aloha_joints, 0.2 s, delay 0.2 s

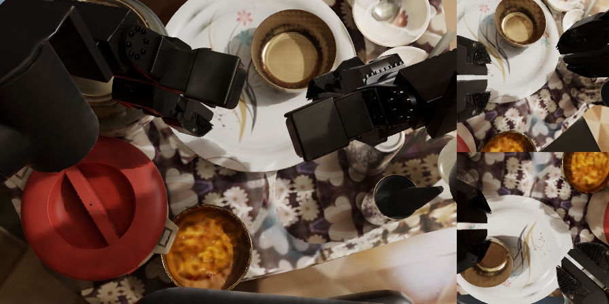R joints -32 -54 65 -128 22 49 54, 364 -129 151, 22 28 -94, 94 20 28, 8. L joints -50 35 -73 -103 -10 30 -66, 390 12 155, -7 -40 -92, -89 44 -12, 6. Camera 154 23 951, 22 -3 -98, -16 -99 0
[-0.864, 0.613, -1.273, -1.794, -0.172, 0.521, -1.148, 0.07, -0.554, -0.934, 1.140, -2.241, 0.392, 0.862, 0.947, 0.09]

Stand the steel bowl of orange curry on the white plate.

[-0.933, 0.811, -1.347, -1.799, -0.185, 0.063, -1.296, 0.24, -0.525, -0.873, 1.432, -2.378, 0.693, 0.883, 0.965, 0.23]
